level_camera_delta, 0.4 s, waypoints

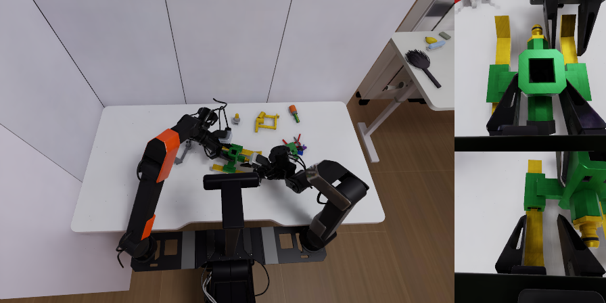R 66 861 398, -86 46 25, 28 0 96, 36. L 31 843 454, 77 59 -24, -29 -2 -96, 40. Camera 921, 1 87 49, 100 -1 0

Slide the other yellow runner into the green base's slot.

R502504498498500498501 L496501504500497501460
